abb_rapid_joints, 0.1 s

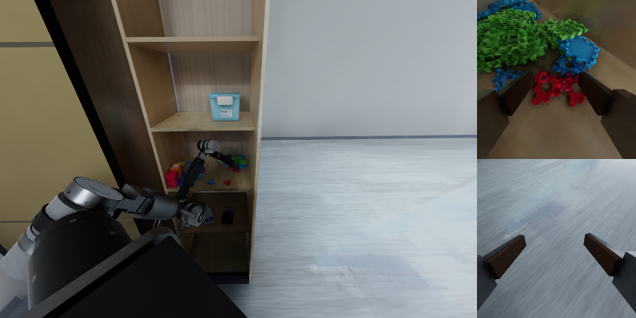R joints 111 -76 -85 -78 17 52 -8, 703 -486 -211, 75 -1 -66, -2 -100 0, 74. L joints -127 -75 80 -85 -23 83 13, 801 668 21, 69 -12 -72, -9 -99 7, 55. Torso joints 494. Base. Head 40 29. Camera 113 35 584, 67 57 -48, 64 -77 -1
T_ROB_R: MoveAbsJ [110.6,-76.3,-85.2,-77.8,17.4,51.6,-8.2], vmax, fine, tool0;
T_ROB_R: g_MoveTo 74.0;
T_ROB_L: MoveAbsJ [-126.8,-74.7,79.5,-85.2,-23.0,82.8,13.5], vmax, fine, tool0;
T_ROB_L: g_MoveTo 55.1;
Set_torso [493.6];
Set_base [0.0,0.0,0.0];
Set_head [40.0,28.6];

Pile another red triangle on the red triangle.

T_ROB_L: MoveAbsJ [-126.7,-74.7,79.5,-85.1,-23.0,82.7,13.6], vmax, fine, tool0;
T_ROB_L: g_MoveTo 52.5;
